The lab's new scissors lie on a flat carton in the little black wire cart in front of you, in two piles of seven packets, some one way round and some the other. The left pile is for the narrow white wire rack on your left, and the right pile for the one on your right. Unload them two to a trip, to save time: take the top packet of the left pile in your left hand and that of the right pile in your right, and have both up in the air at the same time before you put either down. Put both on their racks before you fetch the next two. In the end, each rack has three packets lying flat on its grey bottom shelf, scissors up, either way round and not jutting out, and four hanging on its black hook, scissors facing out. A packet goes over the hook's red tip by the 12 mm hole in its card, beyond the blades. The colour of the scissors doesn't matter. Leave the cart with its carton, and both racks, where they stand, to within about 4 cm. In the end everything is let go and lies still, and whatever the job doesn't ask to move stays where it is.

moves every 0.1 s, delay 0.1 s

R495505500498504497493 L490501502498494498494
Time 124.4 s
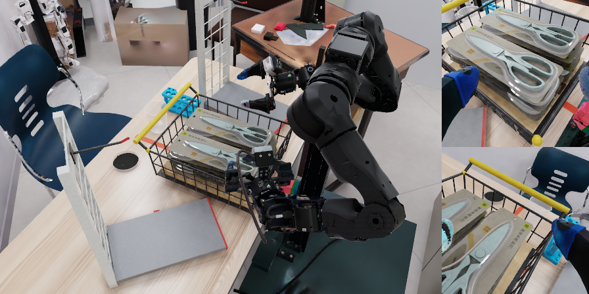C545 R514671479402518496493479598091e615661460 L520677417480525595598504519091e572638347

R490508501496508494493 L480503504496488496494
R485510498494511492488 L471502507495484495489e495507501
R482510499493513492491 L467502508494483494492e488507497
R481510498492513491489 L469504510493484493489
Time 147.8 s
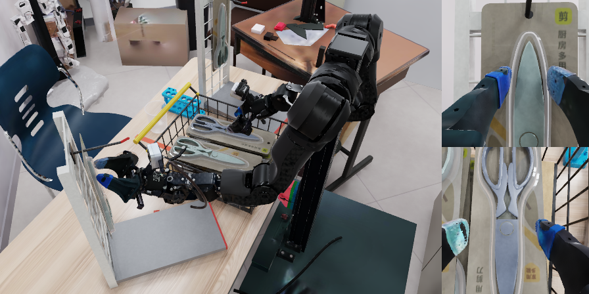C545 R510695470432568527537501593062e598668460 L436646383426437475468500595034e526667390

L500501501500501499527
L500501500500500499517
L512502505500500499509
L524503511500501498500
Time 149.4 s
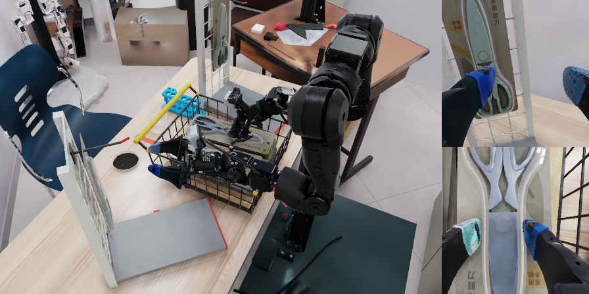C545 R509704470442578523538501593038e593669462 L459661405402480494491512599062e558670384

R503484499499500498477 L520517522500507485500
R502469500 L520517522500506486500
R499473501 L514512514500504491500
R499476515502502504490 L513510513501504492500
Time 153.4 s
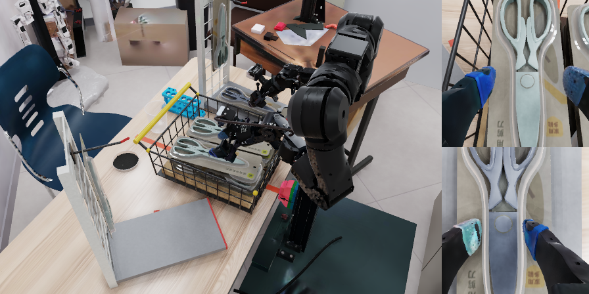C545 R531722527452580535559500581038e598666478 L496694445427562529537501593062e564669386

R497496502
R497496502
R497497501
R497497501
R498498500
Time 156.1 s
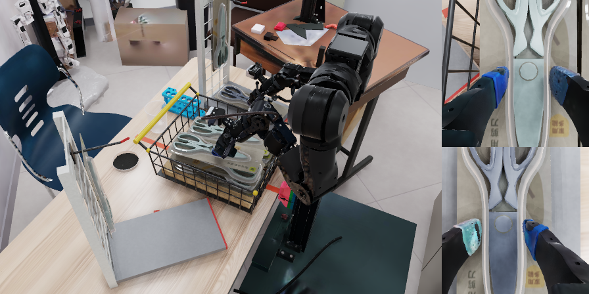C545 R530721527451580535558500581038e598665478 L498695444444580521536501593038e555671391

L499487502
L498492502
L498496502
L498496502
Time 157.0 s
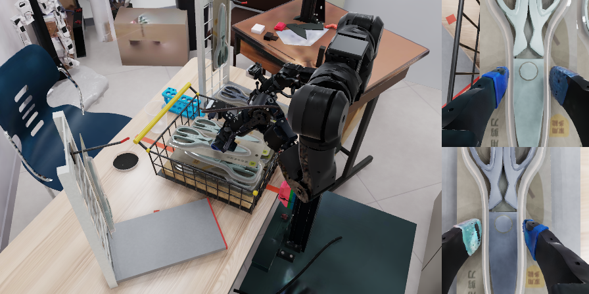C545 R530721527451580535558500581038e598665478 L498691445443579522536500593038e555671392

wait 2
R498506502500501501490 L492501487500495499490
R497512505499502502490 L485502473500490498490
R498512505 L486502474499490499490
R500509501 L488503473499490498490
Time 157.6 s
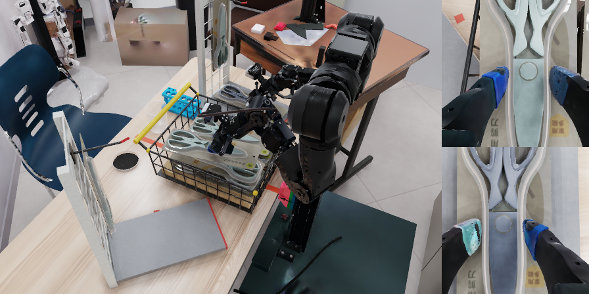C545 R530723529450579536559501581038e597666478 L494691440442579518529499596038e554671391

R499507499 L487505470500489497490
R499507500 L484504466499488498490
R499505500500500500514 L484504466499488498490e502500498
R500503500500500500510 L485505466500487497490e502500500
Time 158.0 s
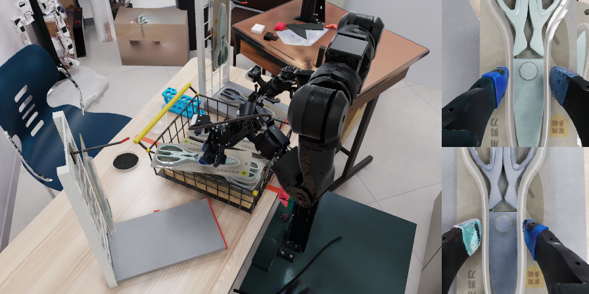C545 R529726529450579536560501580039e596666478 L488691430441580510516499599038e553671389

R500501500500500500508 L487504470500489497490
R502502499499500499514 L487504471500490498490
R502501499499500499514 L485505467500488498490
R502501499500500499508 L486503472499490498490
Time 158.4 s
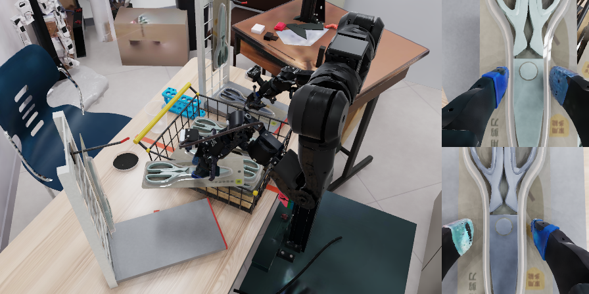C545 R529726529449578536560501580057e596666478 L482692418443582502500498600038e553671389

R503486497 L486503474499490498490
R504471495 L485504471500489498490e492501504
R503475497 L488504475500491499490e496500504
R501478491500499500500 L491504481500492499490
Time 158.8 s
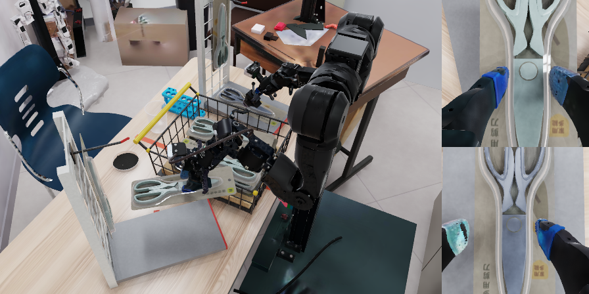C545 R528719527449578535559502581061e597666478 L476693407444583493485499599038e549672389

R499478481499498499500 L491506483501493498490
R495471476500496500500 L489506479500492498490
R494473474500496500500 L489508479499492499490
R494476472500496500500 L489510482500493500490
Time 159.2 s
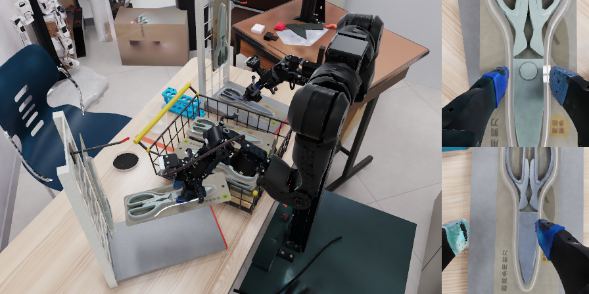C545 R527709521448578534556502583061e601665477 L472695401447584488477499597038e547672389

R493477471500496500500 L491511483500494500490
R495486479 L494508487500495500490
R494487478500497500500 L496512493e502500505
R495486474500497498500 L496517497499499501490e504500506
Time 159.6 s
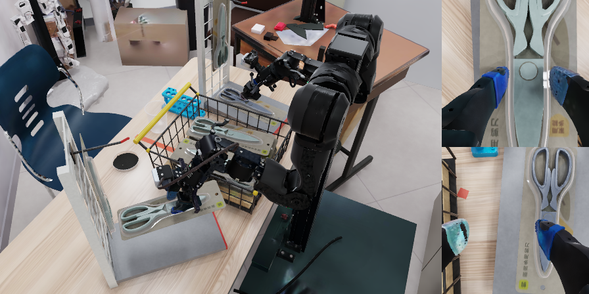C545 R524700512446578532553501585061e602665475 L469699396447583485470499595038e546672389

R492485473500496500500 L499519498
R491486472500496500500 L500522498499499500490
R491487469500496499500 L498523496499499501490
R488488465499495500500 L499526495499499501490
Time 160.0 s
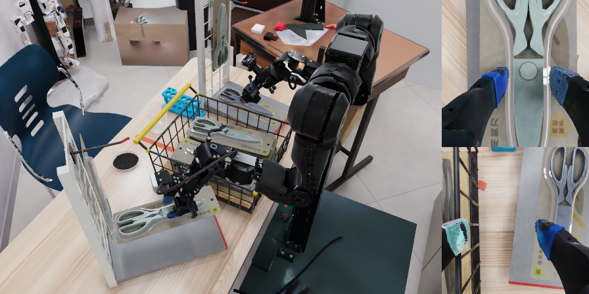C545 R521695502447579530549500587061e600666474 L466705396444581483469498595038e547672391

R488491466499495501500 L499524494
R489497468500495500500 L500521494499499500490
R490500469500495500500 L499519494499499501490
R491504472499496500500 L499517495
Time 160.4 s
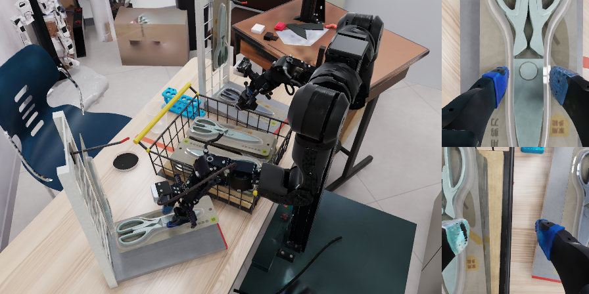C545 R517693490444579527543500590061e597668471 L465713394442579482469499595038e548672392

R492506474499497500500 L500515495499500500490e498500493
R493508477500497499500 L499512495e498500492
R494510479499497499500 L498509494498500501490
R495509482 L500508495
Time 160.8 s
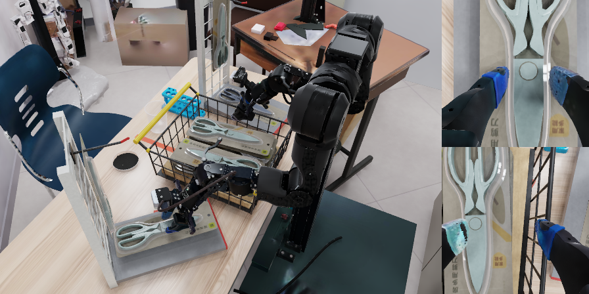C545 R513694480443579523538500592061e595669467 L464718393441578482469498595038e547672391

R496508485500499499500 L500506496
R498507490 L500504497
R498506492 L499501498
R498505494 L499500498
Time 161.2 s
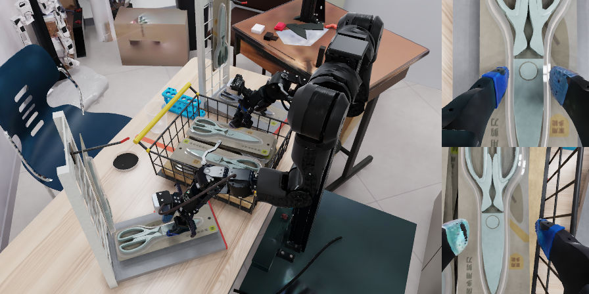C545 R512696475443579522536500593061e594669465 L464720393441579481469499595038e547672391

R498505492499499500500 L499500498
R498505493 L500500498
R499505493 L500500498
R500505493 L500500498
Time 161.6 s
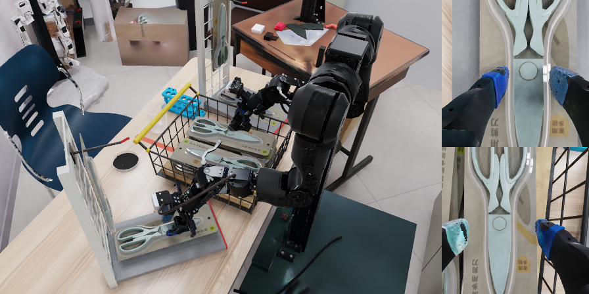C545 R510697473442578522536500593061e593669464 L464720393441579481469499595038e547672391

R500504496 Le500500494
R500504496 Le500500494
R501504497
R501503498e500500504
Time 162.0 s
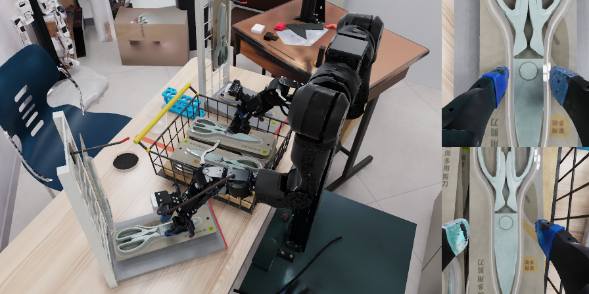C545 R510698471442579522536501593061e593670463 L463719392441578481469499595038e546672390

R502502499e500500504
hold
R501502501
R501502501
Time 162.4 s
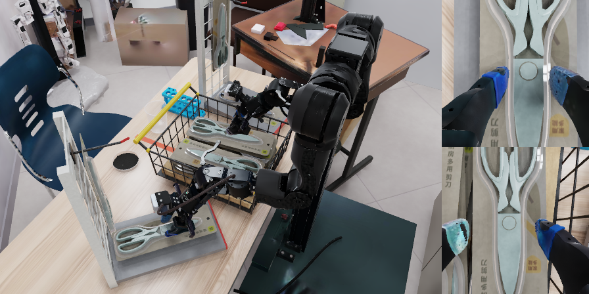C545 R510698470442578521536501593061e593670464 L464720392441578481469499595038e546672390

R501502500
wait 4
L500508499501500501490
L500516500
L502518500
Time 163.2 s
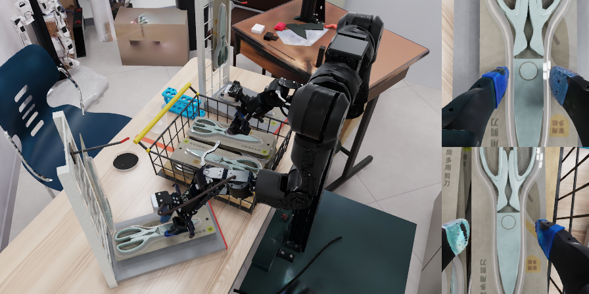C545 R510699470442579522536501593061e593670464 L463721392439577481469498595038e546672390

L502514500
L499506502501500500514
L499502502501500500511
L499500502501499500523
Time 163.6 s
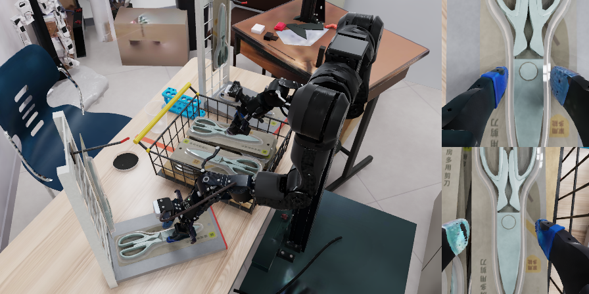C545 R510699470442579522536501593061e593670464 L464725391440578481469499595043e546672390

L500499502501499499514
L502490504501500500508
L504481505
R501510501 L505475507501502499500e506499491
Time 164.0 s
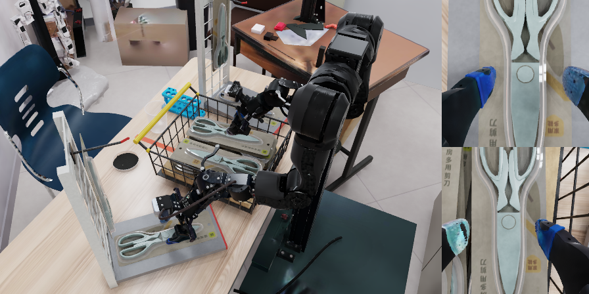C545 R510699470442579522536501593061e593670464 L463722392439577481469498595061e547672390

R501520501500499499500 L507476510501504498500e505499491
R503524501 L506473515500507500500
R503522500 L508474519500508500500
R503516500500500499495 L509475524500510499500
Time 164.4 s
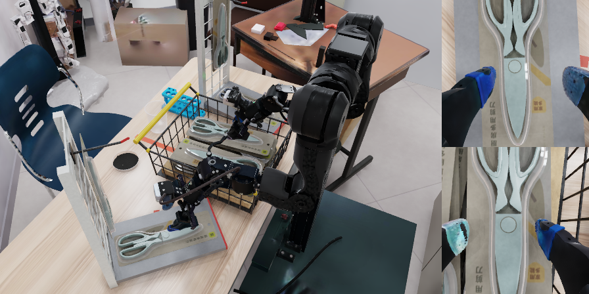C545 R509704470442578521535501594061e593669464 L465712397438577485475498597061e549671387

R502512500500500499495 L509475525500511499500
R502507500500500499477 L509476527500512499500
R502504500500500499480 L509478527500512499500
R503504500500501499466 L509481527500512499500
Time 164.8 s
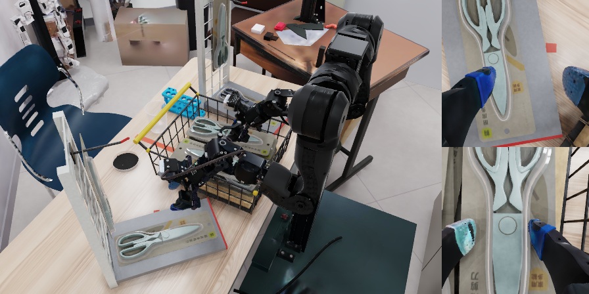C545 R509707471441578522535500594044e594669463 L469702406437578494489499599061e549671385

R503505499499500499475 L509484526500511500500
R503501499500500498477 L508486525500510500500
R504498498499500498477 L508488525500510499500
R503483499499500498477 L507490524500509499500
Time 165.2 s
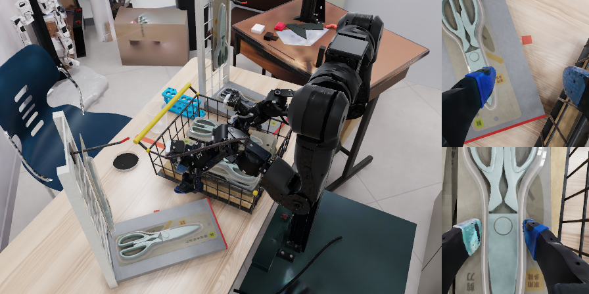C545 R509707471441578522535500594038e593669463 L472696416437578502504500600061e548671385

R502469499 L507492523500508499500
R499474501 L505495515500505499500
R498472510501501504490 L505497513501505499500
R505472519501503502490 L505498514501505499500
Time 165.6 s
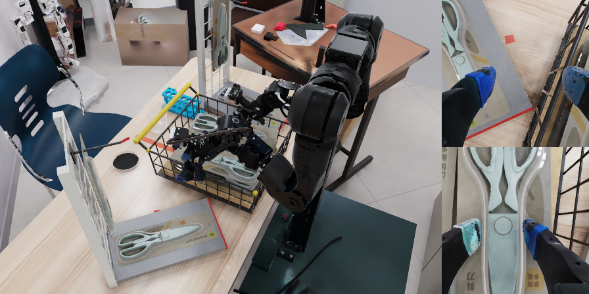C545 R512701470445581520535501594038e593669464 L474693422437578508513501599061e547671387

R505468522502504503490 L506499515500505499500
R506479527501505503490 L506499515500505499500
R510491533501505502490 L506500515500505499500
R513498534502506501490 L505499514500505499500
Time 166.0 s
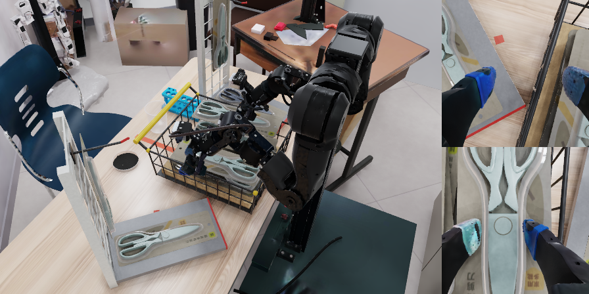C545 R514693478445580523540501592038e594669468 L476693427438577512519500598061e546671388

R514499532501506501490 L506500515500505499500
R515501532500505501490 L506501515500505499500
R512500530502505501490 L506502513500504498500
R513501530502505500490 L505502512500504499500e494500500
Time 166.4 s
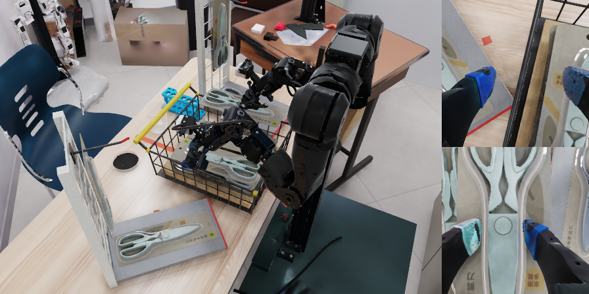C545 R520693491446580528547501588038e599667472 L478692433439577516526500597061e546672389

R514503531500505500490 L505502514500504499500e494500500
R512502528501505500490 L504502510500503499500
R512504528501505500490 L504502511500503499500
R512506529501504500490 L505503513500504499500
